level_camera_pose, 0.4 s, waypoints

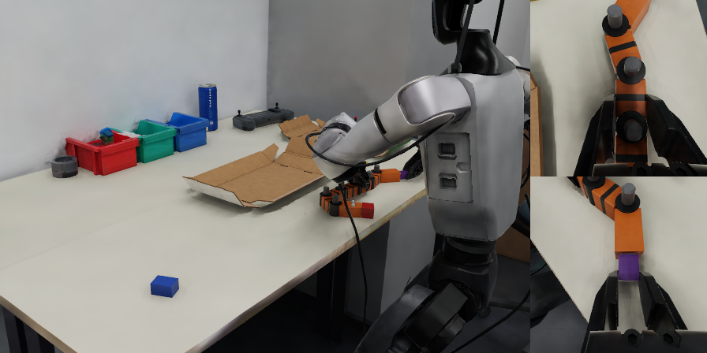R 348 464 1258, -68 72 -14, -20 1 98, 19. L 222 460 1179, 47 77 43, 67 0 -74, 28. Camera 478, 0 35 94, 100 0 0
R587616564432572486480501598019 L556615545547577543567500426028

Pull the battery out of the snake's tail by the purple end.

R600615567431571485480501598000 L556615545548577542567499425000
